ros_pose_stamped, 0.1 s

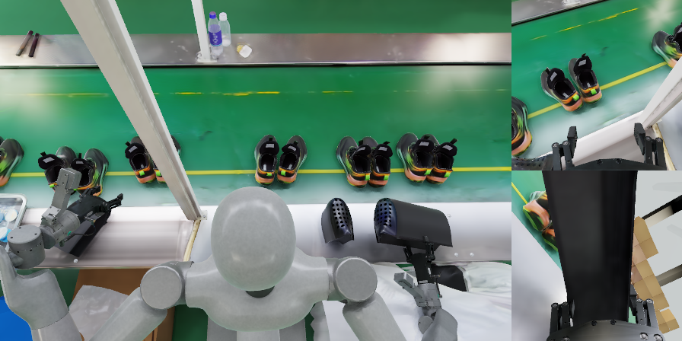R 148 -559 144, 100 -4 2, -4 -47 88, 62. L 259 438 362, 76 -29 -58, -36 -93 -1, 70. Camera -106 14 1185, 47 -2 -88, -2 -100 1
right_pose: {position: {x: 0.1480, y: -0.5586, z: 0.1441}, orientation: {x: 0.606, y: 0.349, z: 0.606, w: 0.379}}
right_gripper: {position: 0.0617}
left_pose: {position: {x: 0.2593, y: 0.4379, z: 0.3625}, orientation: {x: 0.874, y: -0.163, z: 0.451, w: 0.080}}
left_gripper: {position: 0.0704}

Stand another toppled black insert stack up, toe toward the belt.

right_pose: {position: {x: 0.1601, y: -0.5622, z: 0.1666}, orientation: {x: 0.646, y: 0.265, z: 0.652, w: 0.295}}
right_gripper: {position: 0.0560}
